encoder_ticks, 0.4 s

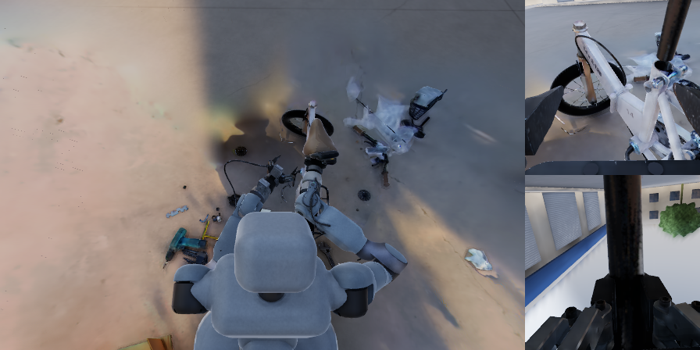R joints -35 51 -18 112 -135 5 -65, 629 -223 562, 97 -23 5, 23 97 4, 18. L joints 52 -86 -4 -102 1 26 12, 595 -98 469, 81 -57 -13, -59 -80 -12, 91. Camera -134 27 1565, 51 0 -86, 0 -100 1
1650,2624,1843,3324,510,2106,1307,18,2642,1068,2005,884,2059,2339,2180,91

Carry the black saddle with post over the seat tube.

1650,2624,1843,3324,510,2106,1307,0,2651,1028,1959,890,1884,2364,2156,92
